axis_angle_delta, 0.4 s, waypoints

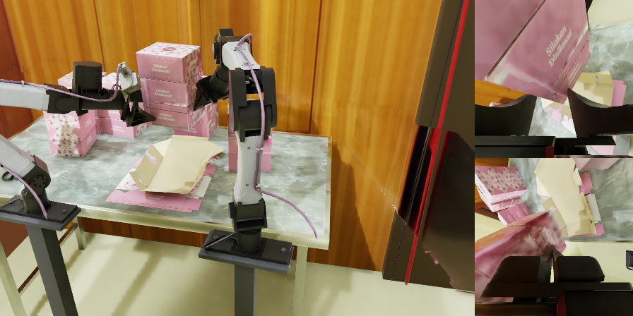R 270 -90 266, 35 50 -80, -41 -68 -60, 0. L 248 52 255, 61 -77 -18, -73 -45 -51, 64. Camera -822 -501 760, 84 23 -50, 26 -97 0

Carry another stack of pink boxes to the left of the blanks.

right position: 1.9 6.9 0.3; rotation: 0.43 0.02 0.90 2.5; gripper: 0.0
left position: -1.0 4.2 -1.7; rotation: -0.05 0.11 -0.99 6.8; gripper: 6.4
